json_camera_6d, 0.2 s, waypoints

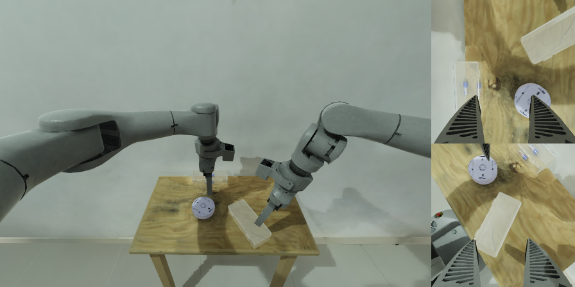R 175 243 623, -20 74 65, 57 -45 69, 101. L -23 164 751, 2 75 66, 0 66 -75, 104. Base. Camera 658, -1 -84 -54
{"right": {"position": [0.175, 0.243, 0.623], "rotation": [-0.797, -0.506, 0.330, 0.571, -0.450, 0.687], "gripper": 0.101}, "left": {"position": [-0.023, 0.164, 0.751], "rotation": [1.000, -0.015, -0.010, 0.002, 0.664, -0.748], "gripper": 0.104}, "base": [0.000, 0.000, 0.000]}

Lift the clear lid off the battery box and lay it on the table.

{"right": {"position": [0.176, 0.243, 0.624], "rotation": [-0.793, -0.511, 0.330, 0.575, -0.452, 0.682], "gripper": 0.103}, "left": {"position": [-0.023, 0.164, 0.751], "rotation": [1.000, -0.020, -0.009, 0.006, 0.661, -0.751], "gripper": 0.105}, "base": [0.010, 0.001, 0.000]}
